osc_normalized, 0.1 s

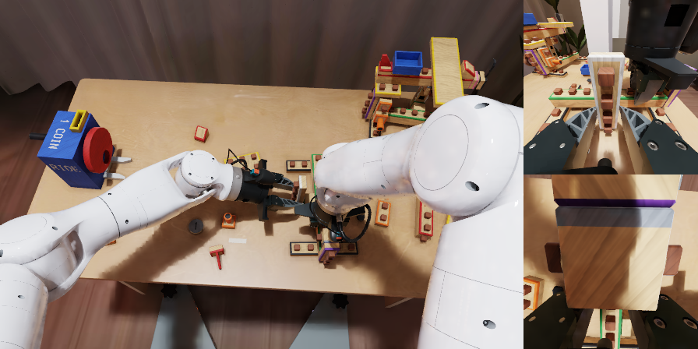R 398 -173 37, 0 0 -100, -8 100 0, 31. L 456 -106 65, 8 -90 -44, -100 -8 -1, 31. Camera 105 -46 829, 47 3 -88, 7 -100 0

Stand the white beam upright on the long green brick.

[0.000, 0.000, 0.000, 0.000, 0.000, 0.000, 0.99, -0.002, -0.010, 0.001, 0.000, 0.000, 0.000, 1.00]
